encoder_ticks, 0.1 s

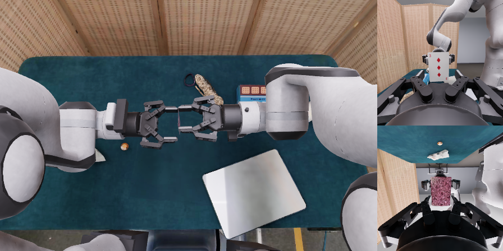R joints -20 12 23 -142 85 93 -18, 399 27 256, -11 99 -1, -99 -11 1, 52. L joints -8 14 17 -149 -88 84 117, 394 52 223, 8 -100 2, -100 -8 -1, 85. Camera 133 -20 868, 37 5 -93, 9 -100 -2
1825,2189,2309,430,3014,3109,1846,52,1961,2204,2238,358,1047,3000,3383,85

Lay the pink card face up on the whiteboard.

1824,2189,2309,430,3014,3109,1845,42,1954,2209,2234,356,1031,3021,3380,85
